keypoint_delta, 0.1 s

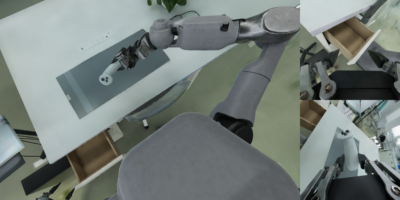R -173 654 388, -73 68 -6, -62 -64 45, 42. L -435 886 -186, 32 67 67, 95 -20 -25, 88. Camera 915, 0 95 31, 100 0 0

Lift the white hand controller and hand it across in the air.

R488499471476473512527526472 L500500500
